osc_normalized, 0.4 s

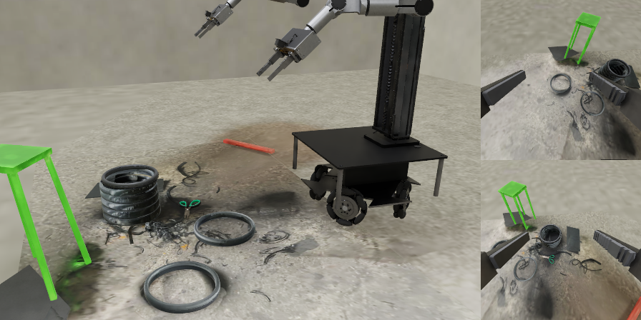R 660 -397 793, 75 0 -66, 0 -100 0, 92. L 602 398 736, 74 2 -67, 1 -100 -2, 92. Base. Camera 1048 1725 967, -25 -91 -34, -96 27 0

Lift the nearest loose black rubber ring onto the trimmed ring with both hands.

[0.000, 0.000, 0.000, 0.000, 0.000, 0.000, -1.00, 0.000, 0.000, 0.000, 0.000, 0.000, 0.000, -1.00, 0.115, 0.044, -0.011]
